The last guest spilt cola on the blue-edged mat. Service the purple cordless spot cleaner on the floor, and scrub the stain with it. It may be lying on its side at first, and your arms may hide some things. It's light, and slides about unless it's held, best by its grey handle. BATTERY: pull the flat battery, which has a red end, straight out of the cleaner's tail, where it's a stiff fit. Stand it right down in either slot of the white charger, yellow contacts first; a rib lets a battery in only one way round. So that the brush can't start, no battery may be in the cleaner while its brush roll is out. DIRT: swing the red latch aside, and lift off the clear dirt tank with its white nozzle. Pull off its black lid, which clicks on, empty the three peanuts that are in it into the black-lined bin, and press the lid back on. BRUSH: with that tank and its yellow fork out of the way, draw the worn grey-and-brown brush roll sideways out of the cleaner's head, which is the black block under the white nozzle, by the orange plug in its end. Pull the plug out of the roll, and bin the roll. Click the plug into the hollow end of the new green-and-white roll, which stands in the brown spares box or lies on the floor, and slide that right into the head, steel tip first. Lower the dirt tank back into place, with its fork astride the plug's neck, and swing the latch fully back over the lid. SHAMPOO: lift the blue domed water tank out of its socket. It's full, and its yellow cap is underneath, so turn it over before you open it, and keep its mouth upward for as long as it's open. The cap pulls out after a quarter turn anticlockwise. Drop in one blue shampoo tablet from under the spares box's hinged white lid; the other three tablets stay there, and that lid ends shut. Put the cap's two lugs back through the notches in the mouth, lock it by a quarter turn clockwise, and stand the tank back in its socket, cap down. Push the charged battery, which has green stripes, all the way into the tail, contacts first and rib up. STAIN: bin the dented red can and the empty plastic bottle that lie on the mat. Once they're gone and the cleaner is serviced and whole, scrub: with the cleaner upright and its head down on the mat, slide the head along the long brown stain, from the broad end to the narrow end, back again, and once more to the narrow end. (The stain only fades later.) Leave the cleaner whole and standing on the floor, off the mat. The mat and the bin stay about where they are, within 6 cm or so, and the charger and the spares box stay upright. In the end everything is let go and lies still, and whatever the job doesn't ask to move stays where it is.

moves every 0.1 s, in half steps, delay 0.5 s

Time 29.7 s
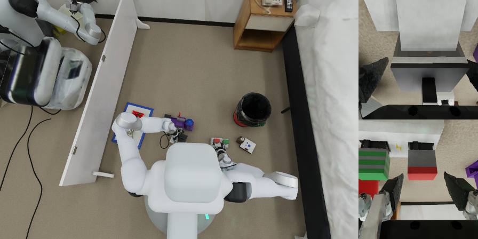C572 R579845320499571570400498501059e637729238 L505859328539591483539500592100e418724319

R379506516515446506512e479558510 L530452482509502518460
R383532514512448506500e468578515 L530472482503504511460
R392548516512450506500 L517486493500502500464
R412574518513448505500 L496500503500498500476
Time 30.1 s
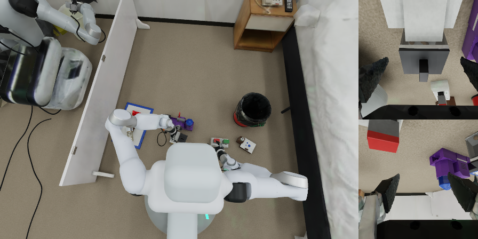C572 R561833319469565570407494464079e640720238 L500847331537592484538501592100e414714320

R426592518513448505500 L499500502500500500488
R461592514511460501500
R486578513509472500500
R504546509503486499500
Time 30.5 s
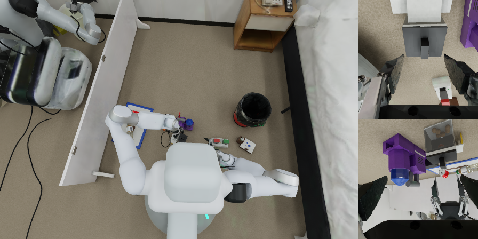C572 R534835320439556556429494430100e636731242 L504839328528595488540500592054e416708323

R507520508
R503502504
hold
hold
